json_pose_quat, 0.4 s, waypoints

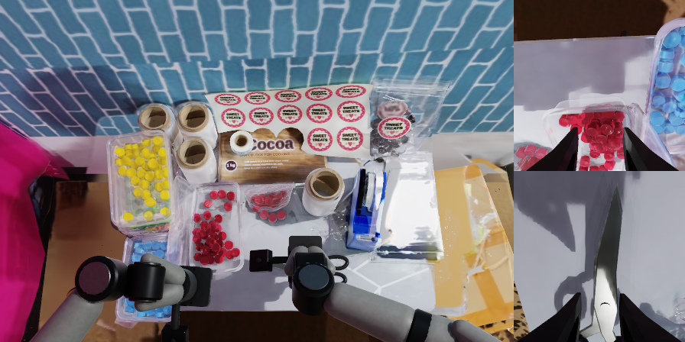R 409 -60 46, -1 -1 -100, 100 -2 -1, 27. L 363 158 127, 7 -7 -99, 7 100 -7, 32. Camera 280 5 978, 35 4 -93, 0 -100 -4
{"right": {"position": [0.409, -0.060, 0.046], "rotation": [0.001, 0.713, 0.702, -0.005], "gripper": 0.027}, "left": {"position": [0.363, 0.158, 0.127], "rotation": [0.035, 0.033, 0.998, -0.036], "gripper": 0.032}}

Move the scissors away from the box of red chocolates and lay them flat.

{"right": {"position": [0.390, -0.105, 0.034], "rotation": [0.001, 0.711, 0.703, -0.002], "gripper": 0.015}, "left": {"position": [0.428, 0.143, 0.123], "rotation": [0.043, 0.037, 0.997, -0.043]}}
